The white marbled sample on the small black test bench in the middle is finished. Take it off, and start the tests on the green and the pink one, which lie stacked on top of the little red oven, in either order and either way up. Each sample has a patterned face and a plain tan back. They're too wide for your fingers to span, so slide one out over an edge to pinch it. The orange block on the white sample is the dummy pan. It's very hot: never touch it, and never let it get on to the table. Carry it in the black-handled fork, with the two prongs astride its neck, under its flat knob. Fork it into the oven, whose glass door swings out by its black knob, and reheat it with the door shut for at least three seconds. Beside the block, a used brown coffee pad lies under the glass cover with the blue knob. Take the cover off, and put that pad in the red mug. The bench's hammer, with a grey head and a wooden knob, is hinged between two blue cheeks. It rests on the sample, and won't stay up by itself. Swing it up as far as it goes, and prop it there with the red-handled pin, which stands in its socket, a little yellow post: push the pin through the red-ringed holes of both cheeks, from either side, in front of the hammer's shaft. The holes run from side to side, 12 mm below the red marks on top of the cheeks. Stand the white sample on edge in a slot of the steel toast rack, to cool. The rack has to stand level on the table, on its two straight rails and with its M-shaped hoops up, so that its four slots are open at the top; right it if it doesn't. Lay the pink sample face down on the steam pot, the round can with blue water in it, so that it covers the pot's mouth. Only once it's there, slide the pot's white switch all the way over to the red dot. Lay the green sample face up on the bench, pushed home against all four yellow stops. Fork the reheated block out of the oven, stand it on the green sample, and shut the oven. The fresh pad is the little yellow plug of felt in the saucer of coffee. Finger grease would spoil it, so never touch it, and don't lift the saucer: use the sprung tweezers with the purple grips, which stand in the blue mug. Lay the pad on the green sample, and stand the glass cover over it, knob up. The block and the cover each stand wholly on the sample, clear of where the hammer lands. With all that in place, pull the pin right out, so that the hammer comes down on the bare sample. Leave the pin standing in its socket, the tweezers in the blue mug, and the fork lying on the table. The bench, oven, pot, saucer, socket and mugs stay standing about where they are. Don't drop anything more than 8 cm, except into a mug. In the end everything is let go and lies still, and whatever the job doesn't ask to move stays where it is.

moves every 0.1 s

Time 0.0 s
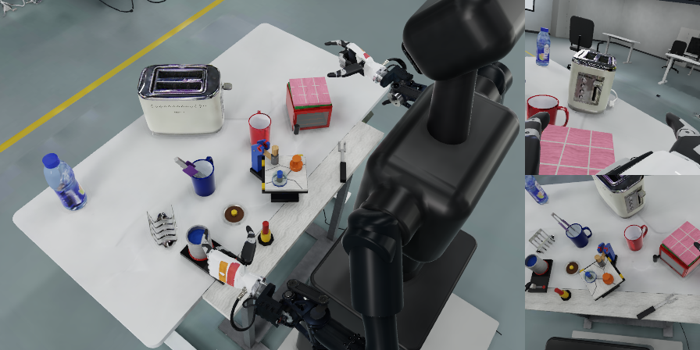C554 R557727528400500501501476597105e653723455 L481744384502501600400496502095e555718299

L489496508494503504500
L478493517488506509500
L473489521487508512500
L473492521487508511500
